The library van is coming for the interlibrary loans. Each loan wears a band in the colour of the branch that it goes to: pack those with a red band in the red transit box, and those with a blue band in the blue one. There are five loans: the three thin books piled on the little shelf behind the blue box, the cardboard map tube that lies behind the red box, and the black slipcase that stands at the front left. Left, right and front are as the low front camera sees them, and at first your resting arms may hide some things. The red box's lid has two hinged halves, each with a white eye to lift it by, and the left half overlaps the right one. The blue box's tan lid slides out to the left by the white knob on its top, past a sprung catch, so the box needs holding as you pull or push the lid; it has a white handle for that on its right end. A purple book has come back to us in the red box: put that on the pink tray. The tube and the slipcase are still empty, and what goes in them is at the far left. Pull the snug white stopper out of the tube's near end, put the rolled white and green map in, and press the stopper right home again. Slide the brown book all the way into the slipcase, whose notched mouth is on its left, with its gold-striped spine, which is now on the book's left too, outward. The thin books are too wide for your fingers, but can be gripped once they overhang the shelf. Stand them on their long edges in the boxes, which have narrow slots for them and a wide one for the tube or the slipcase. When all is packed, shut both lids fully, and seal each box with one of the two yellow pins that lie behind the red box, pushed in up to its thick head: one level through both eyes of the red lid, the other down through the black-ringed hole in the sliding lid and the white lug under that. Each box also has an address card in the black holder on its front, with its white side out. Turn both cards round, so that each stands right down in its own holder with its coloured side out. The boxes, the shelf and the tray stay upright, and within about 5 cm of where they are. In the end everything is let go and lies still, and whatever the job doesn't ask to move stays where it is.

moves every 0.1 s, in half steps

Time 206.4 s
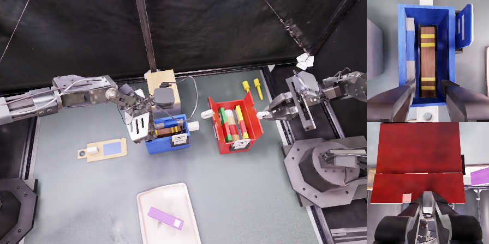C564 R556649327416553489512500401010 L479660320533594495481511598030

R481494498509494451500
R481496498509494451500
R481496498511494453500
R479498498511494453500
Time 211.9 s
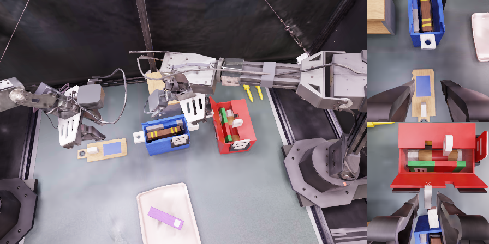C564 R517646330538592505514500401022 L446644314545589503484504599032

R491504498 L422522497505496493500
R495502497 L410524498506494491500
L431520503505492495500
L445542503502492498500
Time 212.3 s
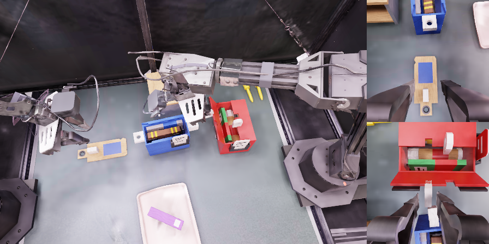C564 R517647330538592505514500401022 L435647312549587507484501599032

L453566499502496498500
L451574502502494498500
L460554506500492500500
L473550505498492500500
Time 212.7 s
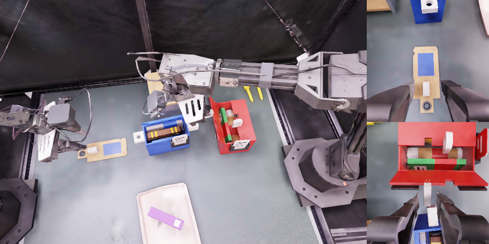C564 R517647330538592505515500401022 L431656312551585509485499599032

L482552504496494503500
L483554505496494503500
L485548505496494503500
L482542504496494503500
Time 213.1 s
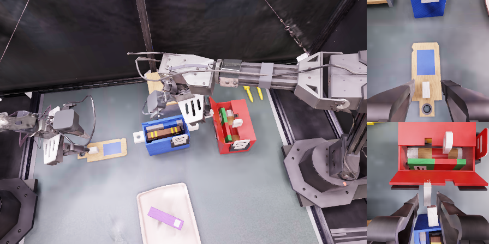C564 R517647330538592505515500401022 L430662312552585509485499599032

L482536504496494503500
L482532504496494503500
L482530504496494503500
L482530504496494503500
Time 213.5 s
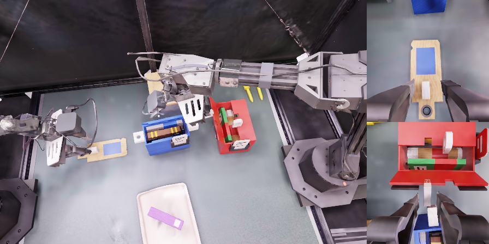C564 R517647330538592505515500401022 L430666312552585510484498599032

L482530504495496505500
L482526502495496505500
L482520502496496503500
L482514504496494503500
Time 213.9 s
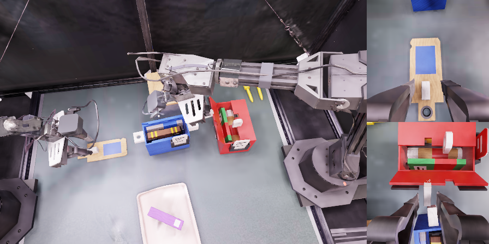C564 R517647330538592505515500401022 L431668312552585509484499599032

L482514504496494503500
L482514504496496503500
L482512502496496503500
L488508500
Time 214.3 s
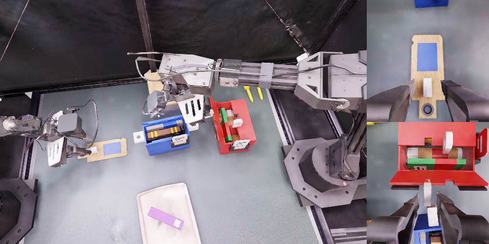C564 R517647330538592505515500401022 L429669312551585509483499598032

L493506497
L496504499
hold
hold
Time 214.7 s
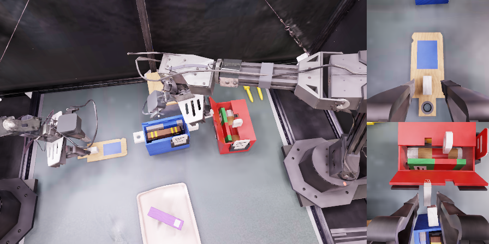C564 R517647330538592505515500401022 L428670312551586509482500598032

hold
hold
R502512502
R502520502498502502500
R505526503
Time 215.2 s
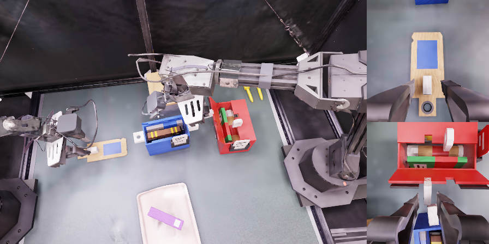C564 R516648329537593505515500401022 L428670312551586509482500598032

R507520503
R509518502
R507518503
R507522503
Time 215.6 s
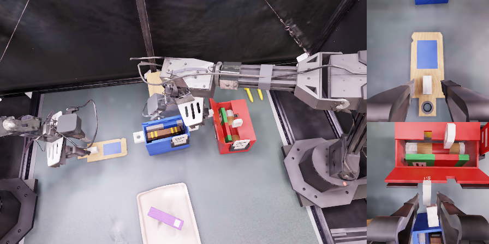C564 R516651329536593505515500401022 L428670312551586509482500598032

R507524505
R509522504
R509516502
R509512502
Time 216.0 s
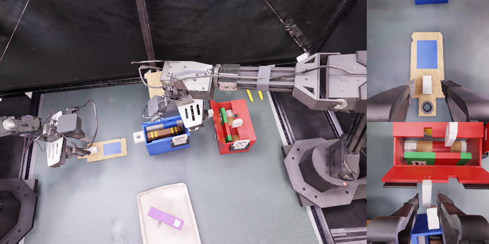C564 R516653329536593505515500401022 L428670312551586509482500598032

R509508502
R509508502
R507508505
R507508503
R507506505
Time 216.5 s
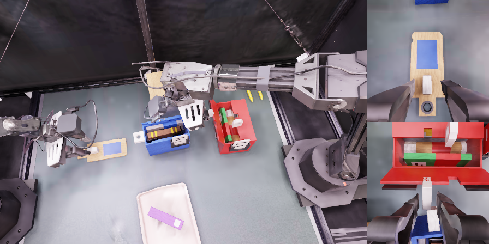C564 R516653329536593505514499401022 L428670312551586509482500598032

R505502503
hold
hold
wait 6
R500500498500500500487
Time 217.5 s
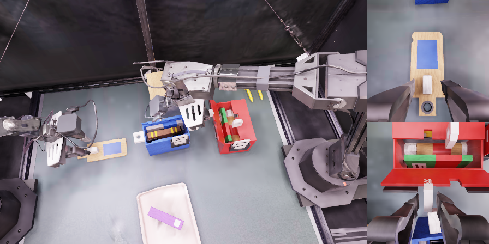C564 R517654330537593504514499401019 L428670312550586509482500598032

R500502498500500500487
R500502500500500500493
hold
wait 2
R502494500499500516500
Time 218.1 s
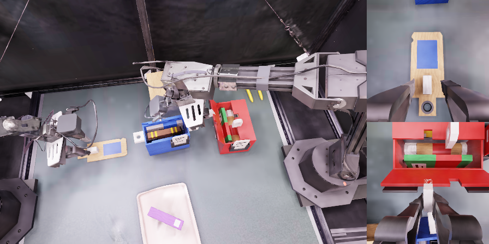C564 R517654330537593504514499401010 L428670312550586509482500598032

R506488501496500533500
R508484500494500544500
R512482500493498546500
R513484502493498548500
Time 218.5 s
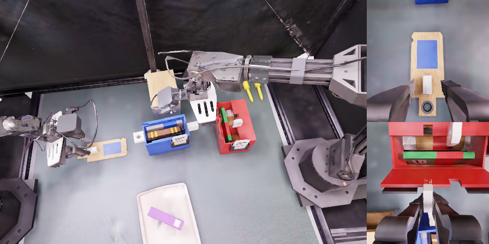C564 R518652330515599502514500401010 L428670312550586509482500598032

R515484501493498548500
R515486501493498548500
R516488501493500548500
R517488503493500548500
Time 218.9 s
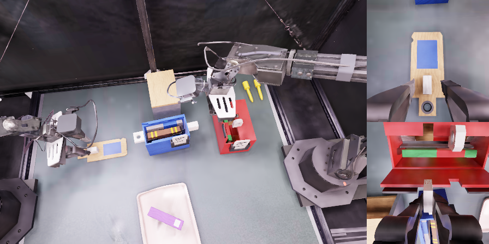C564 R520650330485599498515500401010 L428670312550586509482500598032

R517490503493500546500
R515490503495500546500
R517492503493502546500
R519496504493502548500
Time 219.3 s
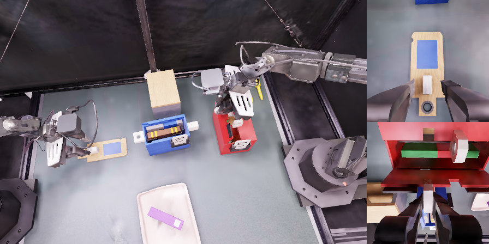C564 R524648330454589493516501401010 L428670312550586509482500598032

R517496505493504548500
R515498503491504549500
R515500503491504547500
R515500503489504547500
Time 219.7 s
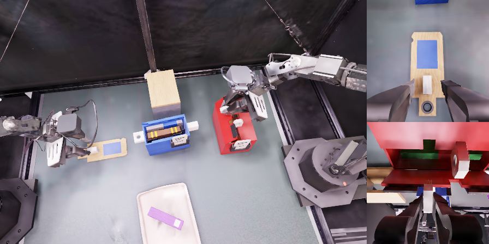C564 R527648331431571490517502401010 L428670312550586509482500598032

R515500503489504547500
R515502505489504549500
R513502504487504549500
R513502504489504547500
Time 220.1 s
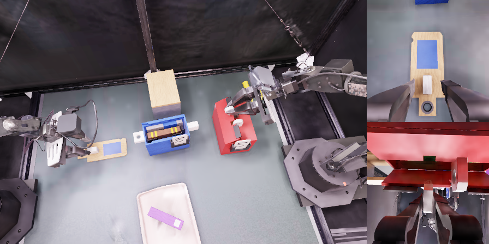C564 R530648331415551488516504401010 L428670312550586509482500598032

R511504504488504543500
R509504504488502533500
R509504502490502533500
R509504502491502535500
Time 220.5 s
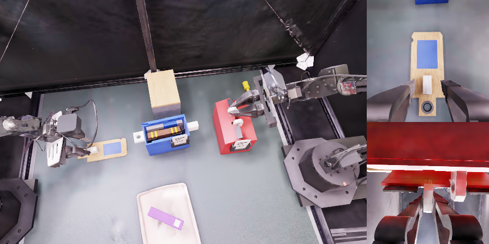C564 R532649332405528486515503401010 L428670312550586509482500598032

R509504504490502533500
R505502503492502520500
R501500504494502509500
hold
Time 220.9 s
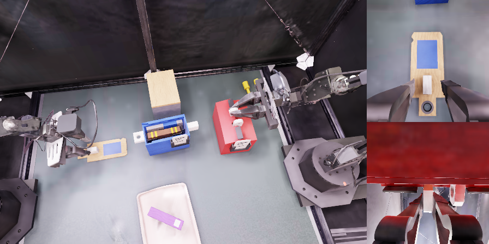C564 R533650332403518486515502401010 L428670312550586509482500598032

hold
hold
hold
hold
